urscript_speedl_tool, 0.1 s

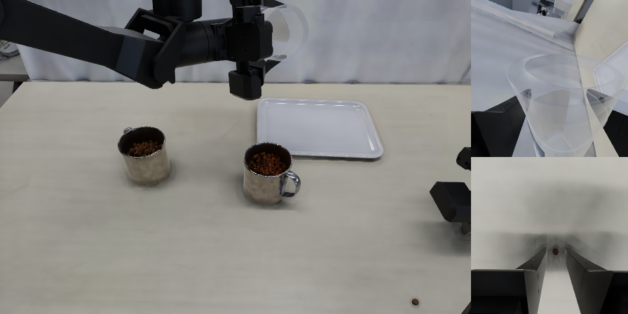R 396 452 284, -2 100 -1, 100 2 0, 23. L 73 224 511, 85 11 52, 8 94 -32, 69. Camera 465, 1 71 70, 100 -1 0

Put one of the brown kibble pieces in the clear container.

speedl(in_tool([-0.008, 0.001, -0.009, 0.00, 0.00, 0.00]), a=5) # right
rq_move(187) # right
speedl(in_tool([0.000, 0.000, 0.000, 0.00, 0.00, 0.00]), a=5) # left
rq_move(107) # left
